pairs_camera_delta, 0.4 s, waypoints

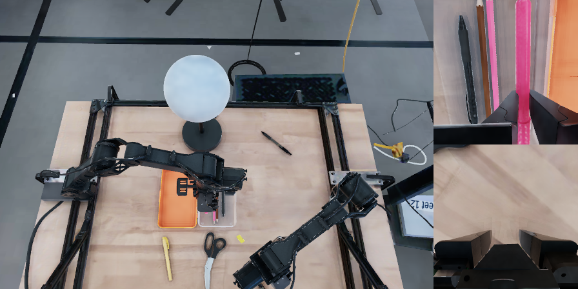R 134 375 950, -2 42 90, 79 -55 28, 38. L -35 159 1002, -2 41 91, -100 0 -2, 9. Camera 1051, 1 -42 -91

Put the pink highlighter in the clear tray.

R: position x=+15 y=+56 z=-28 rotation rx=+0.0 ry=-0.1 rz=+0.0 grip=+1 | L: position x=+0 y=+14 z=+33 rotation rx=+0.0 ry=+0.7 rz=-0.6 grip=-9
